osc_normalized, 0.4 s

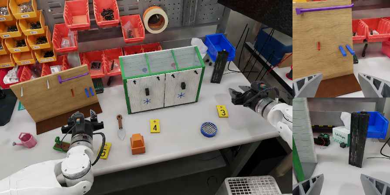R 579 -402 152, 93 19 -33, 20 -98 0, 46. L 523 238 148, 97 11 -23, 10 -99 -8, 44. Camera -8 10 774, 69 -3 -73, -8 -100 -3

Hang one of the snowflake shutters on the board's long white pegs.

[0.000, 0.000, 0.000, 0.000, 0.000, 0.000, -0.07, 0.071, -0.279, -0.002, 0.022, -0.129, -0.067, -0.04]
